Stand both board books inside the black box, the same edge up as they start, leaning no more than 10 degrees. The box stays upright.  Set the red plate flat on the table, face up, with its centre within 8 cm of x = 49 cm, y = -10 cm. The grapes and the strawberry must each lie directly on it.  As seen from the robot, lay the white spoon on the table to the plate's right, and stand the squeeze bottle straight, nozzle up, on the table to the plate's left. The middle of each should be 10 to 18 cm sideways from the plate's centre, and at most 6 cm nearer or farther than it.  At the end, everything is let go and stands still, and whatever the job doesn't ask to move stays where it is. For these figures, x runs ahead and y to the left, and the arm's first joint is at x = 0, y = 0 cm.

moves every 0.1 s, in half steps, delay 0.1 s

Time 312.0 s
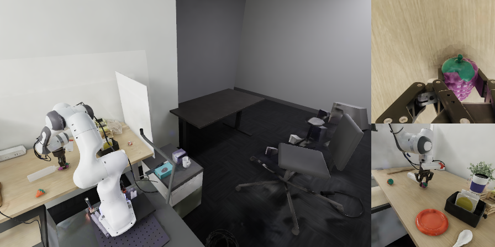C528 R267732502500600500549500413044e350597453

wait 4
R512460500
R522420499500504500490
R552418502500506500490
R582430501498510498490
R598454496496512498490
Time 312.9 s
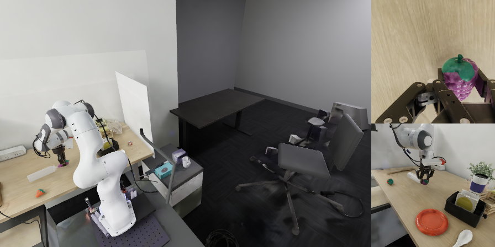C528 R272722504500600502546502411044e354592451

R582476491494510498490
R570486489494508500490
R554490490496506502490
R546492492496504502490
R540492494
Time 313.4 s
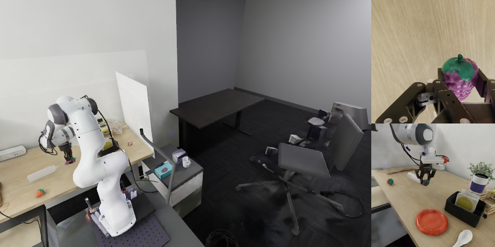C528 R283720504502600501542500409044e361586448

R532492497496504504490
R526492497
R522494499
R520494499
R520494499498500504490
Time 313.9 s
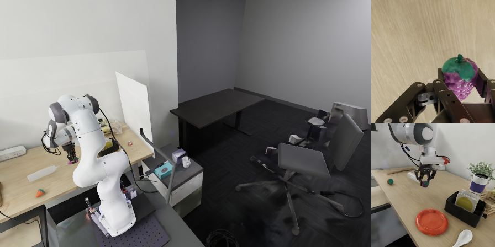C528 R289720504502600501539500408044e363584447

R518494499
R512494500
R508494500
R502494500
R500494502
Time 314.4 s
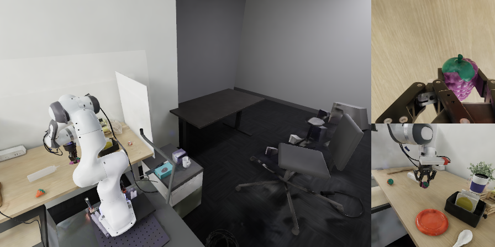C528 R291720504502600501538500408044e365583446

R500496502
R500496502
R500496502
hold
hold
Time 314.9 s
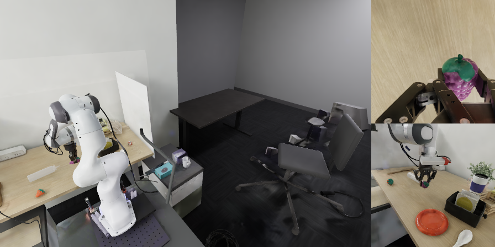C528 R291719504501600500539500408044e365583446

hold
hold
hold
R530500501500504500490
R558498504500508500490
